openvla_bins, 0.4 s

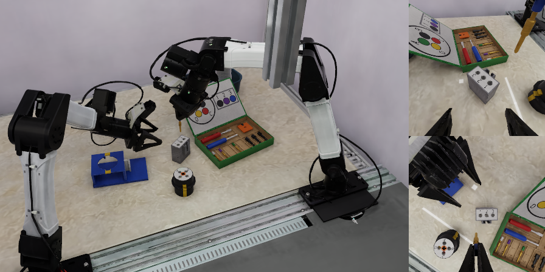R -68 -57 1183, -34 56 76, 53 -55 64, 6. L -148 -2 1263, 86 18 47, 27 61 -74, 59. Camera 909, -1 -77 -64

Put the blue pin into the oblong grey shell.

132 121 157 128 128 128 0 128 128 128 128 128 128 162
